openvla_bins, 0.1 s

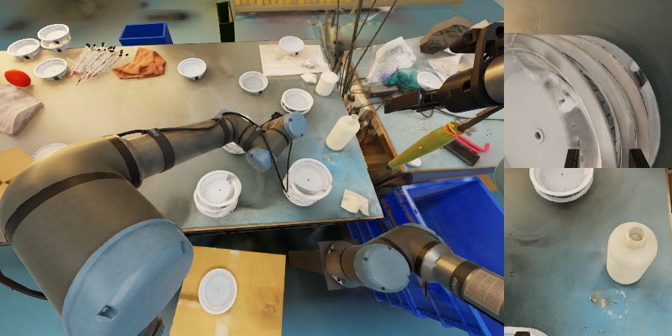R 387 -153 463, -10 -7 99, 99 -6 9, 87. L -12 -125 780, -43 -1 90, 55 79 27, 34. Camera 766, 4 -42 -91

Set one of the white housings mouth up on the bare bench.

128 128 128 128 128 128 253 130 127 124 127 127 128 103
